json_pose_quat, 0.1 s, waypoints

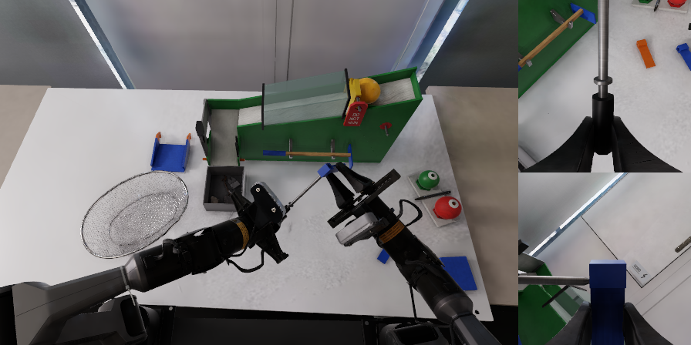R 285 -120 339, 73 66 16, 34 -56 76, 23. L 223 -12 248, 52 -55 -65, -78 -62 -9, 14. Camera 3 0 875, 46 5 -89, 6 -100 -2
{"right": {"position": [0.285, -0.120, 0.339], "rotation": [0.055, 0.448, 0.467, 0.760], "gripper": 0.023}, "left": {"position": [0.223, -0.012, 0.248], "rotation": [0.142, 0.811, -0.410, 0.392], "gripper": 0.014}}

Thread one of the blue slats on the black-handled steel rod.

{"right": {"position": [0.285, -0.118, 0.330], "rotation": [0.047, 0.455, 0.476, 0.751], "gripper": 0.012}, "left": {"position": [0.223, -0.013, 0.248], "rotation": [0.144, 0.810, -0.410, 0.394], "gripper": 0.000}}
